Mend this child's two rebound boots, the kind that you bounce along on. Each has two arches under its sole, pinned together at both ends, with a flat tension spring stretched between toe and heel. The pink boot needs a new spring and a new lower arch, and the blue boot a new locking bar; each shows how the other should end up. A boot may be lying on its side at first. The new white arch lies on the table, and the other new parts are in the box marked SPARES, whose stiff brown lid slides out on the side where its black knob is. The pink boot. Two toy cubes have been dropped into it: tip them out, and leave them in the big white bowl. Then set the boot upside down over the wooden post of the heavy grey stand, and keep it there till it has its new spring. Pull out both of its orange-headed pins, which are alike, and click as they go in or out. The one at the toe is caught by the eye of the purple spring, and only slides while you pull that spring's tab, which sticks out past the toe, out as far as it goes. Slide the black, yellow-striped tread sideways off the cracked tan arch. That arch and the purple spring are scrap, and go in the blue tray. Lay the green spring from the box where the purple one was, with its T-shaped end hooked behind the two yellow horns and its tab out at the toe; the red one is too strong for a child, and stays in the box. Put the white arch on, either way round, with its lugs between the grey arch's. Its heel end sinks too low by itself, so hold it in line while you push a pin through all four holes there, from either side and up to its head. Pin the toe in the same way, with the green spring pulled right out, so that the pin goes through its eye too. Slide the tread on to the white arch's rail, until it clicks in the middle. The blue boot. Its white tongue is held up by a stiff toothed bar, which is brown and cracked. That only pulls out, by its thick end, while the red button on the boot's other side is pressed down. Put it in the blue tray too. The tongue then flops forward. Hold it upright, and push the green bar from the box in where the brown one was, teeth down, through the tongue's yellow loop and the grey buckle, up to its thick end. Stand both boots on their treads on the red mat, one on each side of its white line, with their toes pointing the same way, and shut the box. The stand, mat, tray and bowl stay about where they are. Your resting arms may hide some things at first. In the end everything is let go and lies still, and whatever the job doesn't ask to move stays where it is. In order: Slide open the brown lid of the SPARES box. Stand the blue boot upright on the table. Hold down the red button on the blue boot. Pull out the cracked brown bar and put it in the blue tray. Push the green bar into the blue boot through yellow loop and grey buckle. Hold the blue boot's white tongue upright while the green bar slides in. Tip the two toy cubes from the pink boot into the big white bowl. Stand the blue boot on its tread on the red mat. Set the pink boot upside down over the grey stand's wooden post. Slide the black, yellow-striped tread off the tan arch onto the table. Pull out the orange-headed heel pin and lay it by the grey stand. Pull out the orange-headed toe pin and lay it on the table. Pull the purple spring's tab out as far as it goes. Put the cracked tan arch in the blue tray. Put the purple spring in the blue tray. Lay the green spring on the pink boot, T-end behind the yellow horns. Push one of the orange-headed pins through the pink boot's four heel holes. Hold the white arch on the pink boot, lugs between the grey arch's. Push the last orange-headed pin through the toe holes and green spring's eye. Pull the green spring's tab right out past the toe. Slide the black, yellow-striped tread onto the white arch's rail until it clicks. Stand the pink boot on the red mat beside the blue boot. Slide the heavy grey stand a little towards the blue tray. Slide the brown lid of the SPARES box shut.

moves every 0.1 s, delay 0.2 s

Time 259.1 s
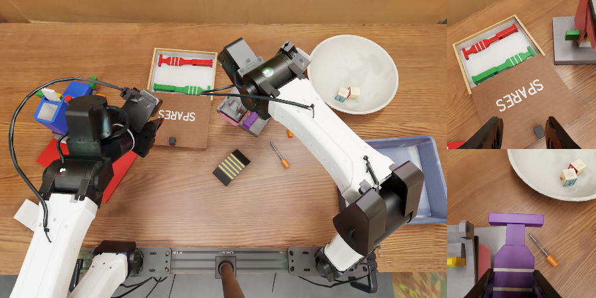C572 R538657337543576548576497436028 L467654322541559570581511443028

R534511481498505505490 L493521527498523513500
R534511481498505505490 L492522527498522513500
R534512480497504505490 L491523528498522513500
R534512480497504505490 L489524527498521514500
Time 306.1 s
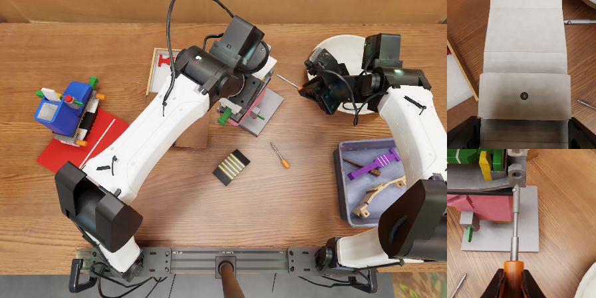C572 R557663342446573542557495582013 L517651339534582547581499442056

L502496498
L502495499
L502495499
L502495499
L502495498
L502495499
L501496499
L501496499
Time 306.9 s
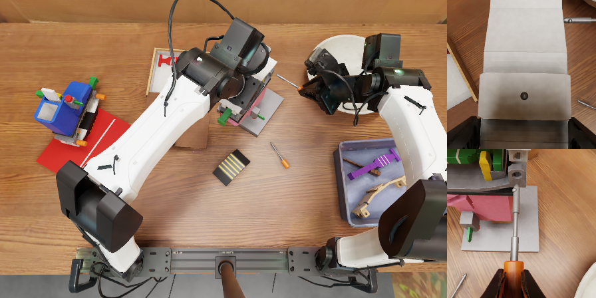C572 R557663342446573542557495582013 L517652339534582546581499442056

L500497500
hold
hold
hold
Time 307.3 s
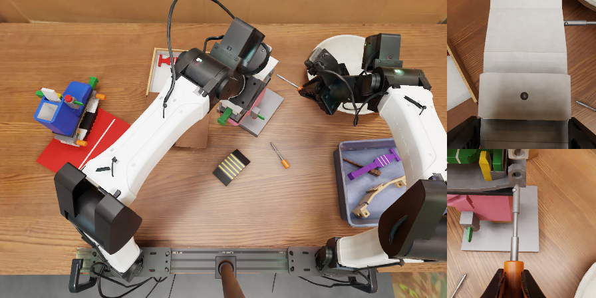C572 R557663342446573542557495582013 L518651339535581547581499442056

hold
R498500502501500501490 L499504500
R496500503 L498507500
R496500501 L497508500
R495500501 L496508500
R496500502 L496507501
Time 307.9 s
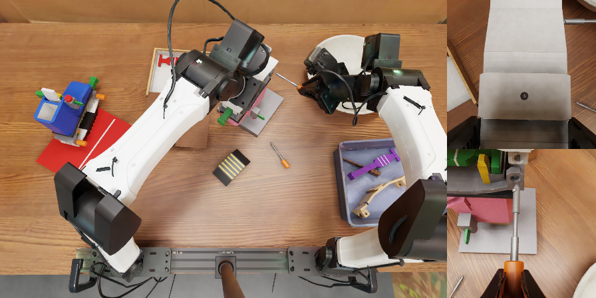C572 R556663343446572543556494582013 L518652339535581547581499442056

R497500502 L497507500
R498500502 L498509500
R500500503 L498512500
R500500503 L497511500
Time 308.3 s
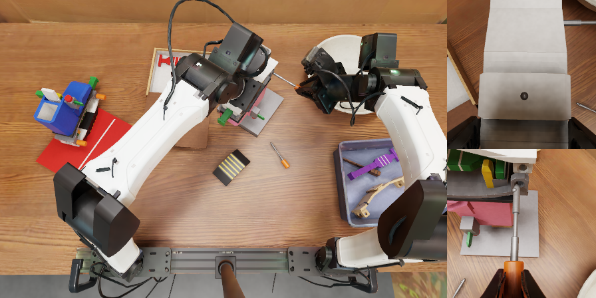C572 R555663343445572542556494583013 L518653339536580548581499442056

R500500503 L497509499
R500500503 L498506499
R500500503 L498505499
R500500503 L498506500
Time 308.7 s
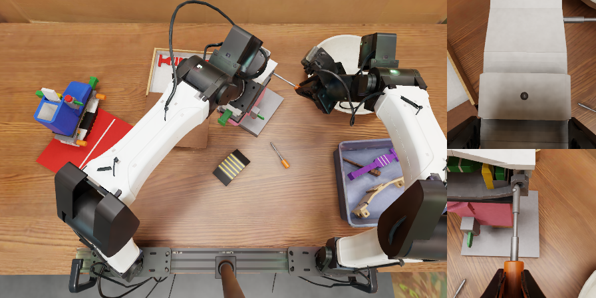C572 R555663343445572542556494582013 L518654339536580548581499442056

R500500503 L498506500
R501500503 L499505499
R500500503 L499504500
R501500502 L500503500
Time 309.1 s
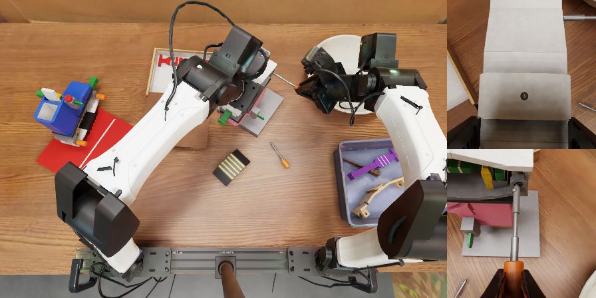C572 R555663343445572542557495582013 L518655339536580548581499442056

R501499502 L500502500
R500498502 L500502500
R501498502 L500502500
L500502500
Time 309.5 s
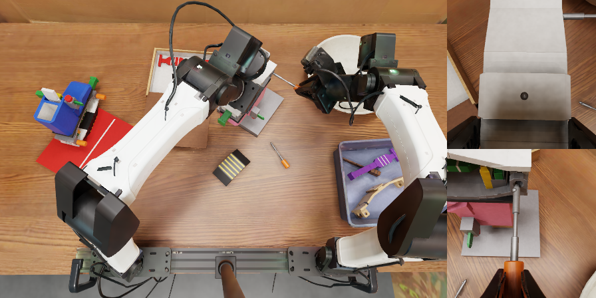C572 R555663343445572542557495582013 L518655339535581547581499441056

L500502500
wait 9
R502501500501500501490 L502502499500499501490
R503502500 L503503498
R502502499 L502503498
R501502498 L500503500
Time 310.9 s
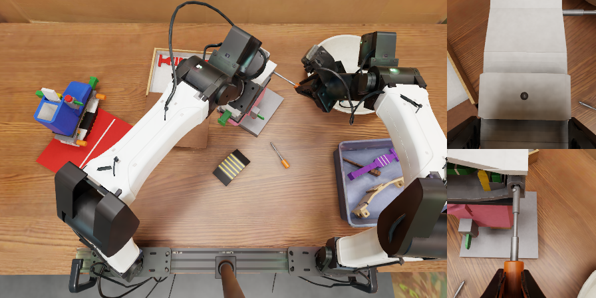C572 R555663344445572543557495582013 L518655339536581547581499441056

R501503498 L500503500
R501503498 L500502500
R501502498 L500502500
R501502498 L500502500
R500503498 L500502500
R500503498 L501502500
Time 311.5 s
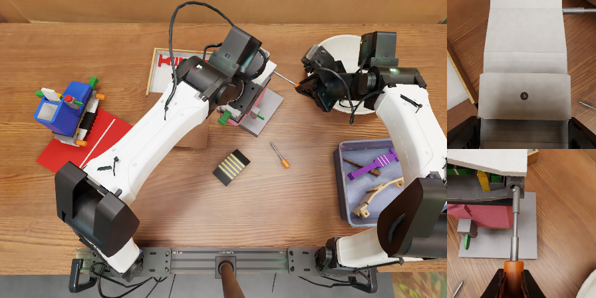C572 R555663344445572543556494582013 L517655339536581547581499441056

R499502497
R499502496
R499502497
R499502497
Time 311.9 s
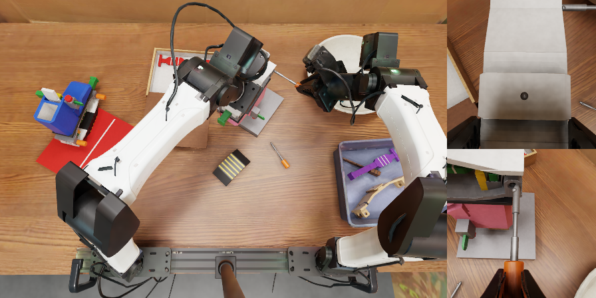C572 R555663345444571544557494582013 L518656339535581548582499442056

R499500498
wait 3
R498498499
R497498498498499499490
R497498498
R499496502
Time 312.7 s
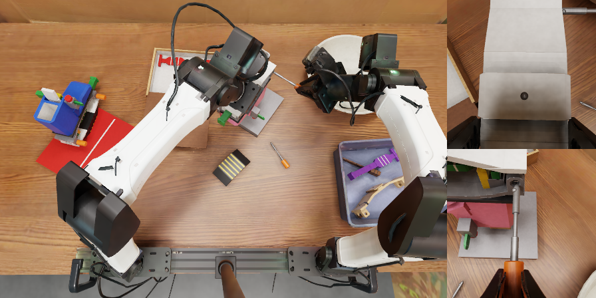C572 R555664344444571543557495582013 L518656339534581548582499442056

R499494505
R499494505
R499494505
R499494506503500498490
R499495505
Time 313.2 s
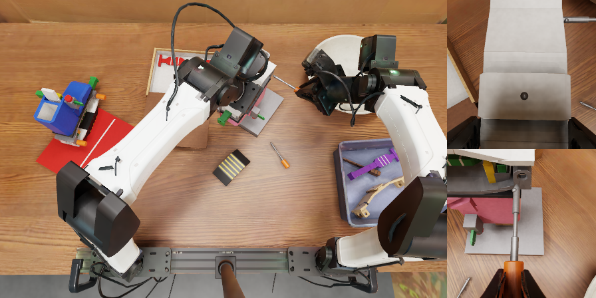C572 R555664342444572541557498582013 L518656339534581548582499442056

R500498504
R501498503
R501499502
hold
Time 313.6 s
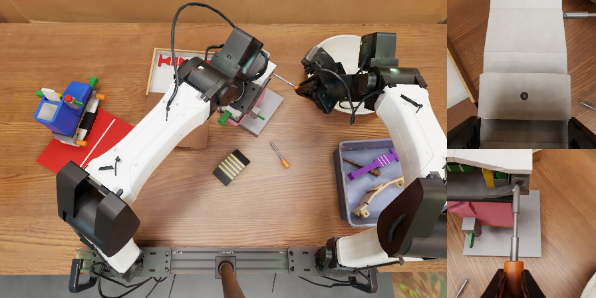C572 R555663343445572542556495583013 L518656339534581548582499442056

hold
hold
hold
hold
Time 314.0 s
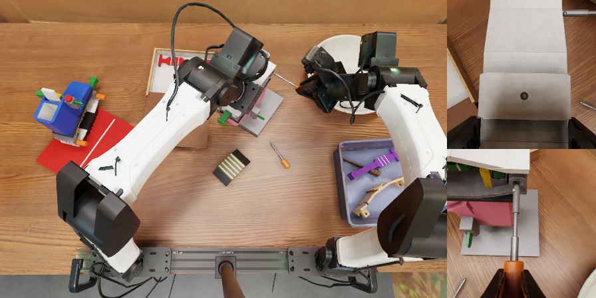C572 R555663343445572542556495582013 L518656339534581548582499442056

hold
R496499501500500502490
R492497502500499504490
R492499503499500503490
R493500503498501502490
R491500505
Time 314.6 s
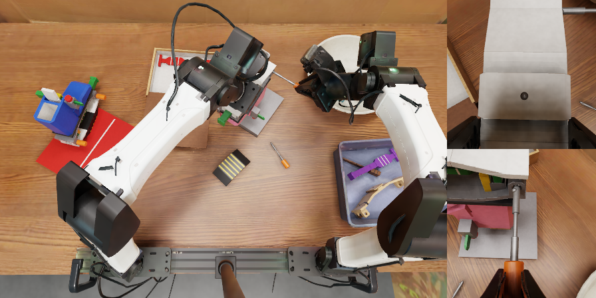C572 R555663344445572543556494583013 L518656339534581548582499442056

R489499506
R487499507
R486499507499500503490
R487499507499500503490
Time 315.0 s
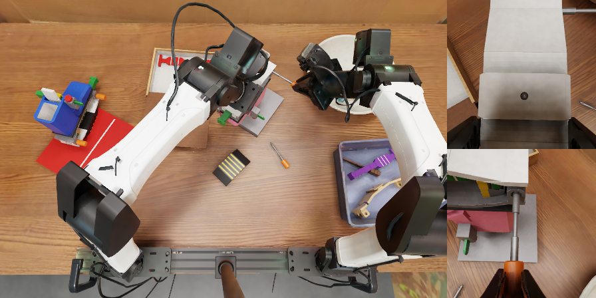C572 R553663346446572543556493582013 L518656339534581548582499442056

R487499506499500503490
R487499507498500503490
R487499507498500503490
R486499507498500503490
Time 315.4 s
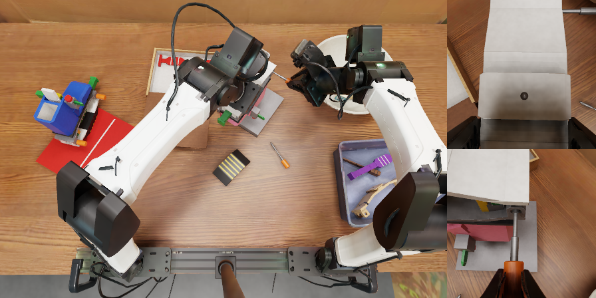C572 R549663348446572543556493583013 L518656339534581548582499442056

R486499506499501503490
R486499506499501503490
R488499505498500503490
R487499505498500503490
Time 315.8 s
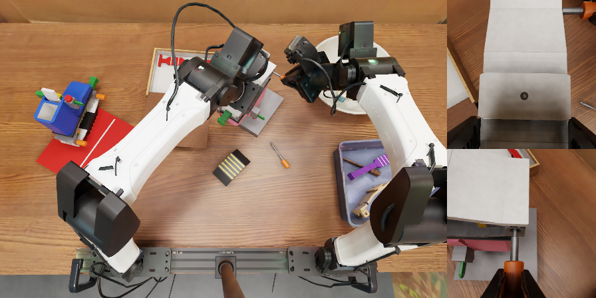C572 R546663350445572543556493583013 L518656339534581548582499443056

R487498505499499503490
R489498503499499503490
R489498503499499503490
R488497503499499504490
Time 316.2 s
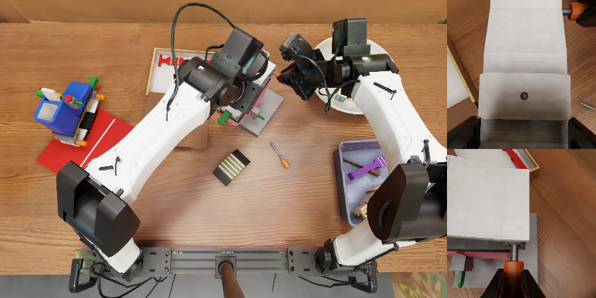C572 R544663352445572543556493583013 L517656339534581548582499443056

R488497503499499503490
R488497502499498503490
R490497501500498503490
R492497500499498503490
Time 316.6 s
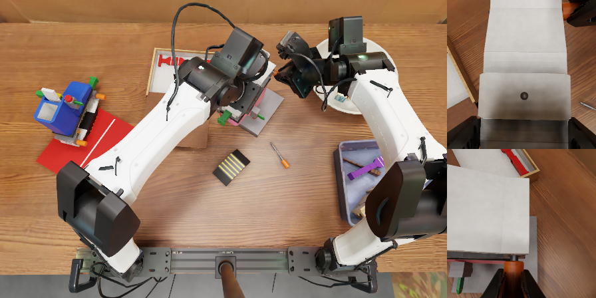C572 R542663353445572543556493583013 L518656339534581548582499443056

R493497499499498504490
R493497500499499504490
R493497499499499503490
R493497499499499504490
R494497499499498503490
R494497499500498503490
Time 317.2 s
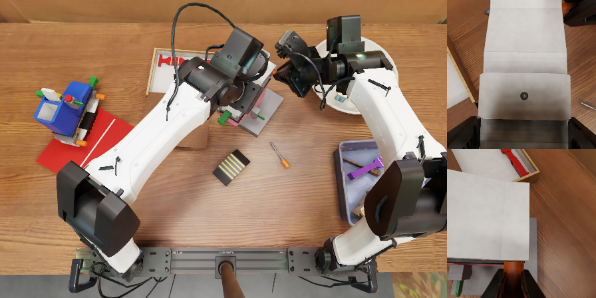C572 R542663353446572543556493583013 L518656339534581548582500442056

R494497499500498503490
R494497499500498503490
R494497499500498503490
R494497499500498503490 L500500500500500501521
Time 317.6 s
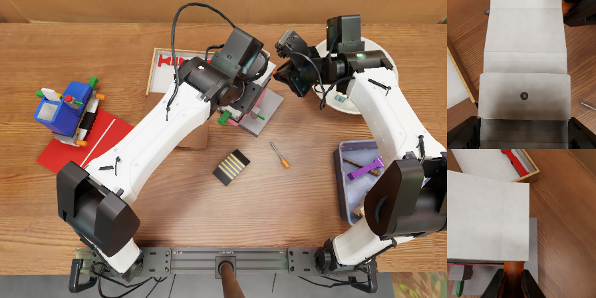C572 R542663353445572543556494582013 L518656339534581548582500442056

R494497499500498503490 L500500500500500501521
R494497499500498503490 L500499500500500501518
R495497499 L498495500
R495497499 L498492500
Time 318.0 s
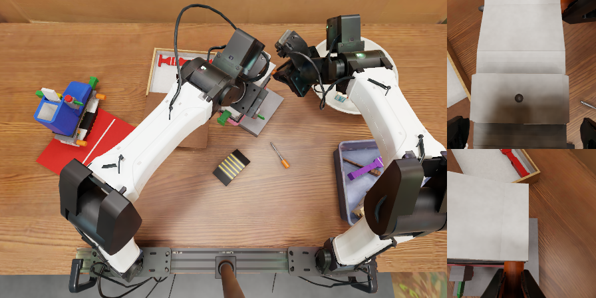C572 R541663353445572542556495582013 L518657339534582547581500442076

R496497499 L498492501
R500499500501499500490 L498482501503500498500
R505500501501501498490 L499472501505500497500
R505500501501501498526 L496468496504500497500
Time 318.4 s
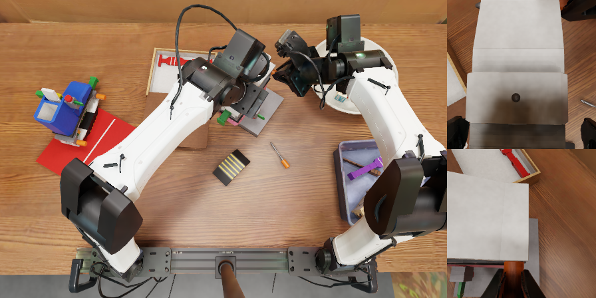C572 R541663354445572542556495582013 L518657338533582546581500442076

R504500500501501499526 L493465490503499497500
R510496495501500498519 L486471480503499497466
R521497489501502496500 L482478473503499497466
R531495486500504494500 L476493466504499496484
